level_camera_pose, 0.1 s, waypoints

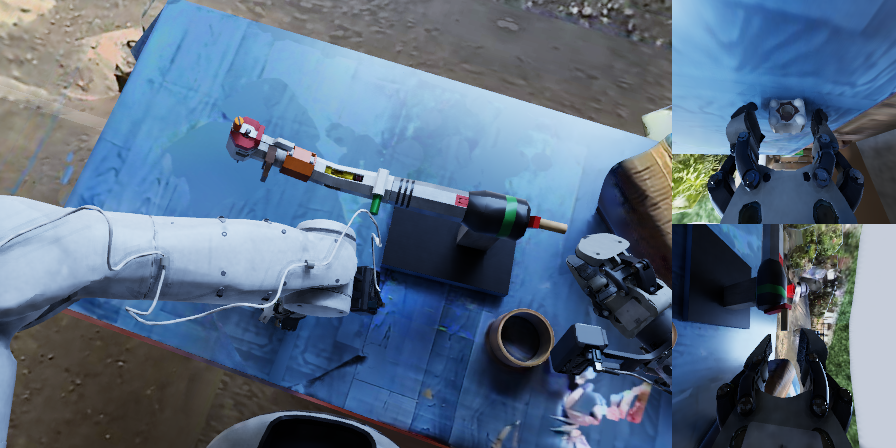R 311 656 174, -52 28 81, 9 -92 38, 35. L -78 838 146, -24 97 2, -10 0 -100, 69. Camera 857, 0 95 31, 100 0 0
R578664294448528581509408538035 L480710286476597502490500400069

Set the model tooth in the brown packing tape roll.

R578664294448528581509408538034 L481709286476597502491500400066
